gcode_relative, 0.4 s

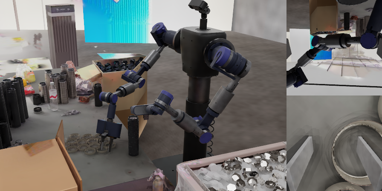R 584 32 23, 26 26 -93, 70 -71 0, 46. L 406 180 320, -9 -94 -34, 100 -9 0, 89. Camera 939 1675 974, -32 -88 -34, -94 34 0

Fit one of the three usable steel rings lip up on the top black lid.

T1 G91 G1 X-0.3 Y-0.4 Z-1.3 A-0.1 B0.1 C-0.1 S36.6
